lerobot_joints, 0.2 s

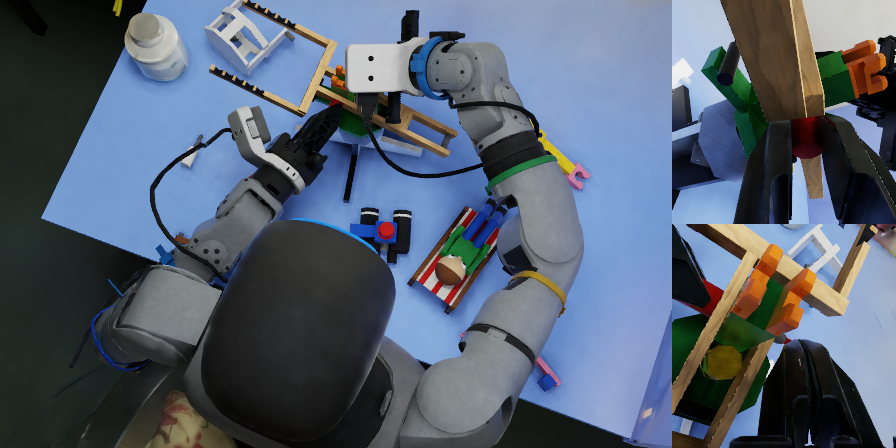R joints -84 -24 59 35 20 0 57, 348 80 172, 7 73 -68, 83 33 45, 0. L joints 7 27 -16 -41 -83 -2 28, 286 90 161, 96 -26 -11, -1 -41 91, 15. Camera -14 -32 1008, 20 8 -98, 36 -93 0
{"right_j1.pos": -83.7, "right_j2.pos": -23.8, "right_j3.pos": 58.6, "right_j4.pos": 35.3, "right_j5.pos": 20.5, "right_j6.pos": 0.4, "right_j7.pos": 56.8, "right_grip.pos": 0, "left_j1.pos": 7.5, "left_j2.pos": 26.7, "left_j3.pos": -16.2, "left_j4.pos": -40.9, "left_j5.pos": -83.2, "left_j6.pos": -1.8, "left_j7.pos": 27.6, "left_grip.pos": 18}

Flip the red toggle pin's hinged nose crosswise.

{"right_j1.pos": -83.5, "right_j2.pos": -22.6, "right_j3.pos": 58.9, "right_j4.pos": 37.4, "right_j5.pos": 20.2, "right_j6.pos": -0.7, "right_j7.pos": 56.8, "right_grip.pos": 0, "left_j1.pos": 7.5, "left_j2.pos": 26.7, "left_j3.pos": -16.2, "left_j4.pos": -40.9, "left_j5.pos": -83.2, "left_j6.pos": -1.8, "left_j7.pos": 27.6, "left_grip.pos": 0}
